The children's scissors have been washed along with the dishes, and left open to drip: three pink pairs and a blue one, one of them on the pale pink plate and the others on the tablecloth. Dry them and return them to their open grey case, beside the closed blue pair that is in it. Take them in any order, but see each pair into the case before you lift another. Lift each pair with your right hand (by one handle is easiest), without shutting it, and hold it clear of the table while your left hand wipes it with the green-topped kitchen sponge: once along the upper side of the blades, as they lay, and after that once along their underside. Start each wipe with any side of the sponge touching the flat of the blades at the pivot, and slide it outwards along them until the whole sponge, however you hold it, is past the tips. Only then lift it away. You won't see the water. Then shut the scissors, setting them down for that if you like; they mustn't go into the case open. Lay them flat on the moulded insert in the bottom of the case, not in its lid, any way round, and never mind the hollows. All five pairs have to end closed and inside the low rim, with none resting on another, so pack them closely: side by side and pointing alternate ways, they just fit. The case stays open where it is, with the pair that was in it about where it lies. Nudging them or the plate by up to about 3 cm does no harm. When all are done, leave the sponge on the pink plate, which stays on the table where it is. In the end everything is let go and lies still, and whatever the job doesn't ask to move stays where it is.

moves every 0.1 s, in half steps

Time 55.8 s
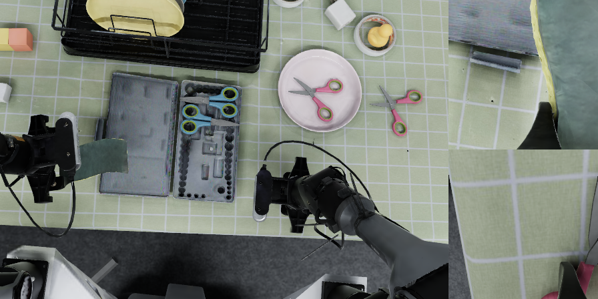C579 R551714261501600499506501600032 L448693275533594504510500400053

R502500500500500500487
R502500500500500500491
R500500500500500500473
R500500500500500500473
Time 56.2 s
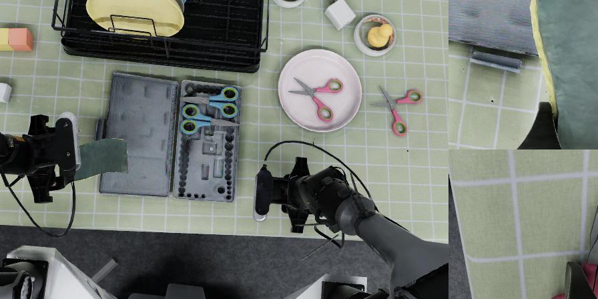C579 R551714261501600499507501600026 L448693275533594504510500400053

R500500500500500500474
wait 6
R500484500
R500470500
R494434505
R487404509
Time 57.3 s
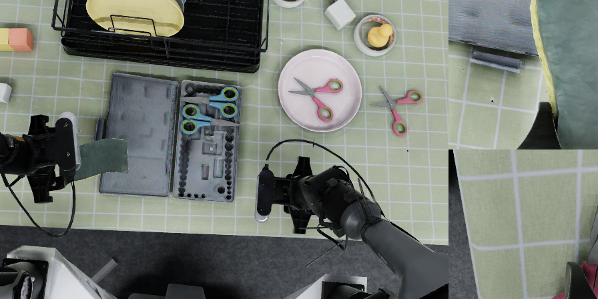C579 R552709261502600500507500600026 L448693275533594504510500400053

R445410537
R407432557500496500490
R376454572
R369470577498498500490
